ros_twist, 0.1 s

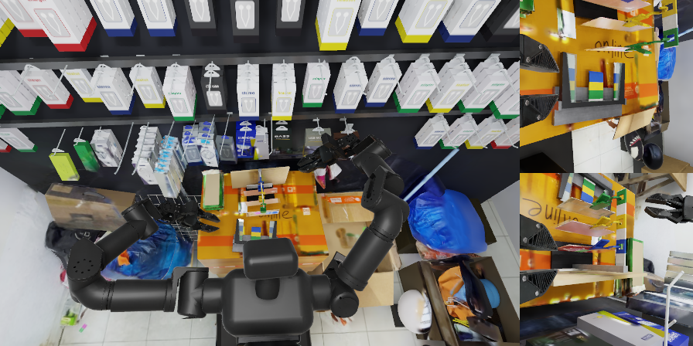R 530 -166 230, -8 77 -64, 100 10 0, 23. L 296 205 131, -4 -76 -65, -100 6 0, 29. Camera -81 25 1275, 48 -1 -88, -1 -100 0

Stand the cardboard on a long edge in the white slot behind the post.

finished: true
